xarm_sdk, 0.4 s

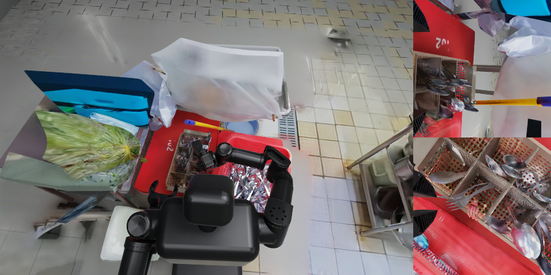R 336 32 212, 10 7 -99, 45 -89 -1, 17. L 262 222 251, 95 -16 -28, -16 -99 2, 94. Camera -113 2 1386, 50 2 -87, 4 -100 0
right.set_servo_cartesian([335.7, 32.1, 212.3, -179.2, -6.9, 26.7])
right.set_gripper_position(149)
left.set_servo_cartesian([261.6, 222.3, 250.7, 176.8, -74.0, -6.1])
left.set_gripper_position(850)

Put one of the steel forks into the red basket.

right.set_servo_cartesian([334.8, 48.4, 199.3, -180.2, -4.3, 26.3])
right.set_gripper_position(142)
